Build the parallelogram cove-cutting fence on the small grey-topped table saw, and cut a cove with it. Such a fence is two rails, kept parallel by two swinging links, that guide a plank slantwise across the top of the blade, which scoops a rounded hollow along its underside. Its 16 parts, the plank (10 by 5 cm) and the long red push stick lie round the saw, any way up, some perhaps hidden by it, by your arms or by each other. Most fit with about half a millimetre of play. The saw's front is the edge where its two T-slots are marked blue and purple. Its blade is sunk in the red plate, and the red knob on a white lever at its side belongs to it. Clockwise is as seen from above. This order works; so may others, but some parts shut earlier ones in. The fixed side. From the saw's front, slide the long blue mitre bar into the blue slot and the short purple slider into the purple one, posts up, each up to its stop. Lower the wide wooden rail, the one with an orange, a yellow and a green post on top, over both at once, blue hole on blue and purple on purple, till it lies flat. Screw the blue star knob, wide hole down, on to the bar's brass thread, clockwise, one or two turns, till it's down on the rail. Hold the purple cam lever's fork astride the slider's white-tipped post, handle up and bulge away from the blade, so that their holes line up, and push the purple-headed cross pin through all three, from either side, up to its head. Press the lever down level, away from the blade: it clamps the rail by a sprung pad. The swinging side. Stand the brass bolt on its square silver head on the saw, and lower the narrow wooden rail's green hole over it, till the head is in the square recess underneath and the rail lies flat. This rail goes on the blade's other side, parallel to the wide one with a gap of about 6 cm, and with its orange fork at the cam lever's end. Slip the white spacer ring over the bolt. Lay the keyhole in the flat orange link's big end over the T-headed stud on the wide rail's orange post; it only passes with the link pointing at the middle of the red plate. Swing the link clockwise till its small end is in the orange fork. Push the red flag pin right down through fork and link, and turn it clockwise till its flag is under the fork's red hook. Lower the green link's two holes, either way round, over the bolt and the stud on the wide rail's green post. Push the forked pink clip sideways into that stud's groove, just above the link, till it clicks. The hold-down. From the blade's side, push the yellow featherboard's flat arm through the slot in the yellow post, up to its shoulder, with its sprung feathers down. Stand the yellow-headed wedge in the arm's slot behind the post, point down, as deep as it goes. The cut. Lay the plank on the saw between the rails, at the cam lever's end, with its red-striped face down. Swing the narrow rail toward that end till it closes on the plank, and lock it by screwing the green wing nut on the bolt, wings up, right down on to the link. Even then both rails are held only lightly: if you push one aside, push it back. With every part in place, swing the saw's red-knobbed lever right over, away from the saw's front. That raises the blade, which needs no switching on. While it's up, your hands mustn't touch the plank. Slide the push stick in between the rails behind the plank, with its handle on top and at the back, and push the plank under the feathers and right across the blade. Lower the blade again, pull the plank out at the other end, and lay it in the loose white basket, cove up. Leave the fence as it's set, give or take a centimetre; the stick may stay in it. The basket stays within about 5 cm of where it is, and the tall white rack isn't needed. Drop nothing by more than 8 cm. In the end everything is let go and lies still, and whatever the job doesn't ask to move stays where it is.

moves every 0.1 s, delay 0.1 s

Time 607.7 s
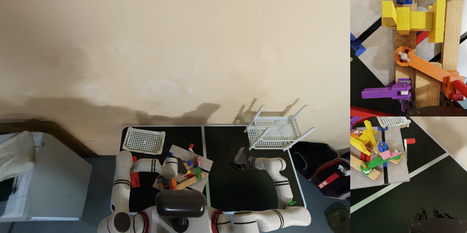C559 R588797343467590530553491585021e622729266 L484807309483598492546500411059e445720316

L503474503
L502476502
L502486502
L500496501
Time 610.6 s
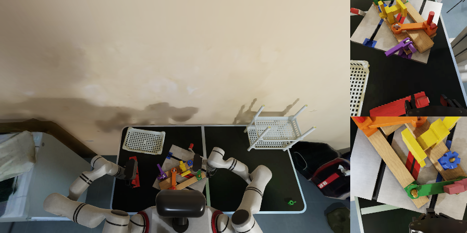C559 R551809330500600501513499599000e596731304 L443796315529596501492503400059e388713272

R500508500 L495501501501503497500
R500505500 L498501500
hold
hold
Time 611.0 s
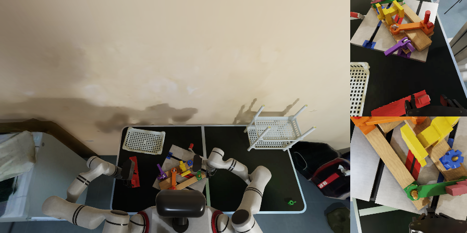C559 R551811330500600500513500599000e596732303 L441797316533595501488505401059e388714269

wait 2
R498501498
R495503497
R495503497
R494501499
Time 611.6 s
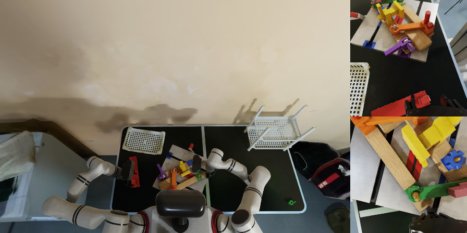C559 R550812329500600500513500599000e595733303 L441797316533594501488505401059e388714269

R493500501
R493499501
R494499500
R494499500
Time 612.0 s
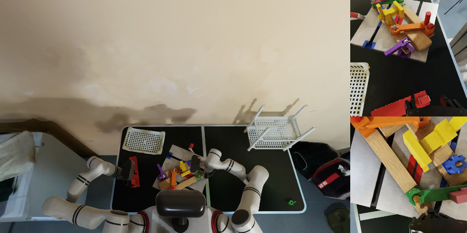C559 R548813329500600500513499599000e593734304 L441797316533594501488505401059e388714269

R495500500
R496500499
R497499499
R496499499
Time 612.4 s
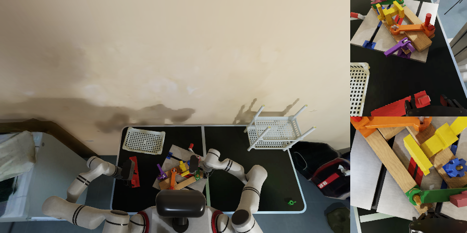C559 R546813329500600501513499599000e592734305 L441797316533594501488505401059e388714269

R497499499
hold
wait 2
R502491501
R505482502
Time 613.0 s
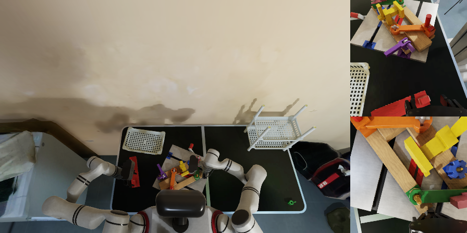C559 R546812329500600500513500599000e592733305 L441797316533594501488505401059e388714269

R504477503
R503478502
R501486502
R502495502
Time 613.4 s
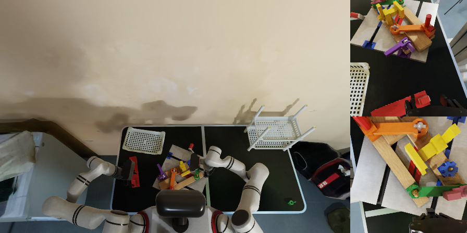C559 R546804329500600500513500599000e593730307 L441797316533594501488505401059e388714269

R502499501
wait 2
R512499497500498497500
R522499493500496495500
R531500489500496495514
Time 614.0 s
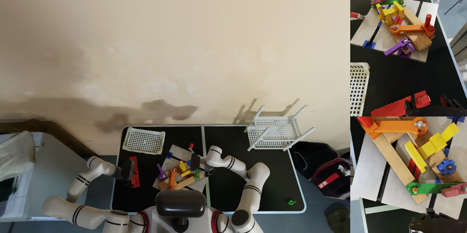C559 R548803329501600501512499599000e593729307 L441797316533594501488505401059e388714269

R535500488500498496507
R537500487500499496506
R537500487500498497500
R536500487500498497500
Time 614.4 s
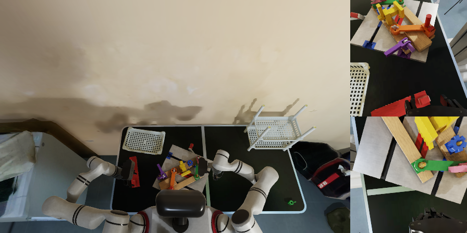C559 R560803325507600501507498600006e601728302 L441797316533594501488505401059e388714269

R536500488
R535500489500500498507
R536501488500500498507
R535501488500499498507
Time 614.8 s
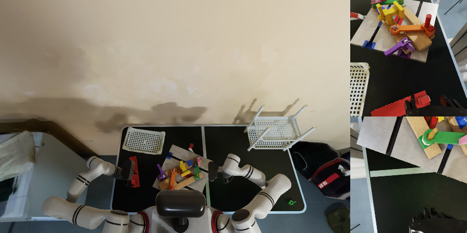C559 R576803320511599501503498600010e612725293 L441797316533594501488505401059e388714269

R535501487500499498500e521484474
R535500488500499498500e520483474
R536500487500499497500
R536501487500500498506
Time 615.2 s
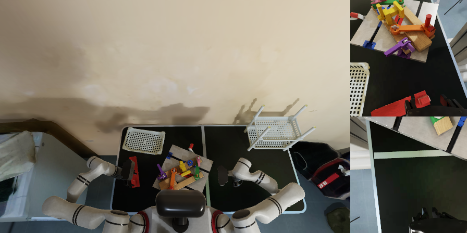C559 R590804315513599501501498600014e620720282 L441797316533594501488505401059e388714269

R535501488500500498506
R536501488500500498506
R536501488501500498500
R537501487501500498500
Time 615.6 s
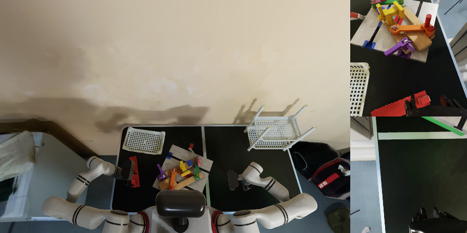C559 R604804311516599502498498600021e626715271 L441797316533594501488505401059e388714269

R536501486500500498500
R536502487500501498505
R535502487500500498505
R536502487500500497506
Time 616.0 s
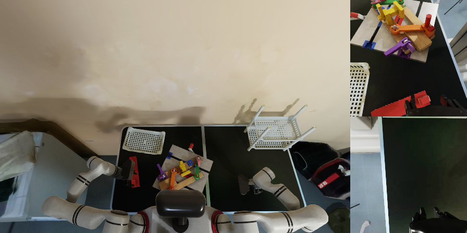C559 R618804307518598503497498600025e628709260 L441797316533594501488505401059e388714269

R536502487
R535502487500500498505
R535503487500499498500
R535503487500499498505
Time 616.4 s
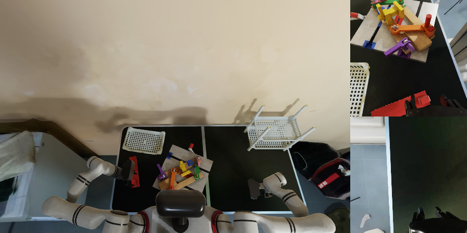C559 R632805302521598503495498600030e629705253 L441797316533594501488505401059e388714269

R535503487500500498500e499489489
R534504487500500498500e499490491
R535504487500500498500
R535504487500500498500
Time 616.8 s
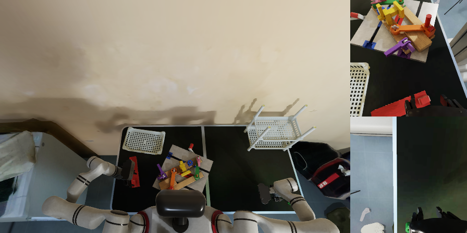C559 R646807298523597503492498600034e628701248 L441797316533594501488505401059e388714269

R534505488500499497500
R533506489
R532508488500499498500
R532510488500499497500
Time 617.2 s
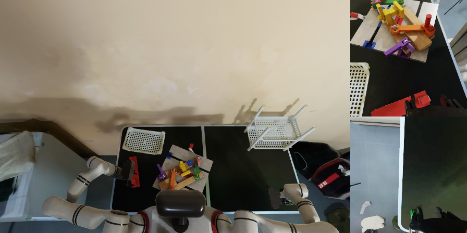C559 R660809294527596504490499599034e628702245 L441797316533594501488505401059e388714269

R529511490
R518507493500500499500
R513508496500499498500
R514510498500498497500
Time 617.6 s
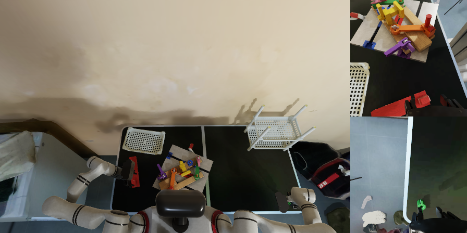C559 R671812290530595504488500599034e628705245 L441797316533594501488505401059e388714269

R515511496
R511509499501499499500
R506506500
R502506500500499499500
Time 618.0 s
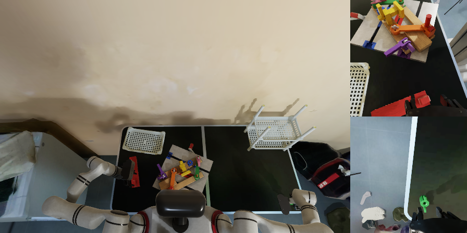C559 R676815289532594504487500599034e628708245 L441797316533594501488505401059e388714269

R502507500
R502508502
R502508502
R502508501
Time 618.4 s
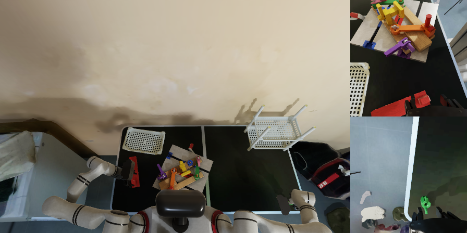C559 R677818289533594504486501599034e628710246 L441797316533594501488505401059e388714269

R502508501
R501505501
R500502501
hold
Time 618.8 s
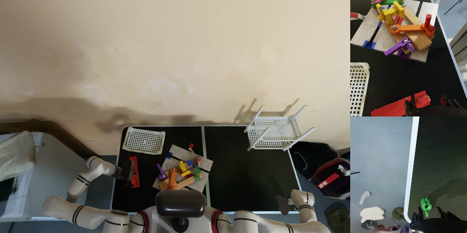C559 R677820289533594504486500599034e627713246 L441797316533594501488505401059e388714269

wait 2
R503508501500499499500
R505514501
R501511502
R501509503
